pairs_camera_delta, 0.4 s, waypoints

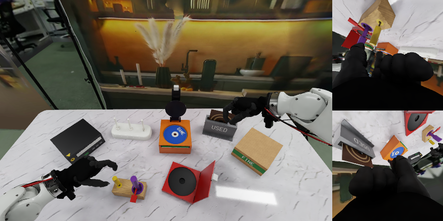R 243 44 614, -78 62 7, 24 39 -89, 0, tips 14 -142 183, 12 -160 185, 10 -130 121, 20 -128 110, 29 -125 98. L -211 249 577, 77 57 29, 26 -69 68, 40, tips -48 131 184, -46 191 185, -16 137 116, -2 136 108, 9 134 100. Camera 702, -2 -71 -71

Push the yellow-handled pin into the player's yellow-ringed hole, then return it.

R: position x=+0 y=+0 z=+0 thumb thumb_x=+0 thumb_y=+0 thumb_z=+0 index index_x=+0 index_y=+0 index_z=+0 | L: position x=+21 y=+31 z=+23 rotation rx=-0.1 ry=+0.2 rz=-0.1 grip=-2 thumb thumb_x=+0 thumb_y=+0 thumb_z=+0 index index_x=+0 index_y=+0 index_z=+0
